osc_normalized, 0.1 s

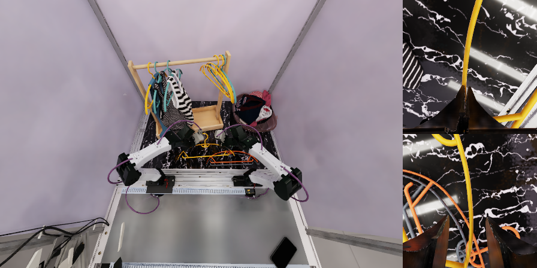R 213 -115 158, 27 66 -70, 96 -27 12, 34. L 198 105 148, 30 -38 -88, -89 -44 -12, 5. Camera -180 12 952, 52 1 -86, 1 -100 -1

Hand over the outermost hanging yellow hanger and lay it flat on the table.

[0.002, -0.050, 0.065, -0.013, -0.027, -0.009, -0.03, 0.000, 0.000, 0.000, -0.004, -0.003, 0.004, 1.00]
